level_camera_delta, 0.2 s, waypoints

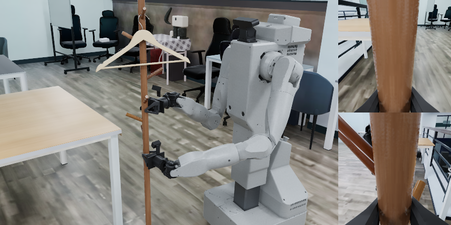R -123 553 1563, -70 2 -72, -72 1 70, 33. L -120 804 1566, -64 1 77, 77 0 64, 33. Base. Head -4 17. Camera 1549, 0 34 94, 100 0 0

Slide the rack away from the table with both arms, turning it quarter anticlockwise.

R500481500499500501467 L502484500501501501467
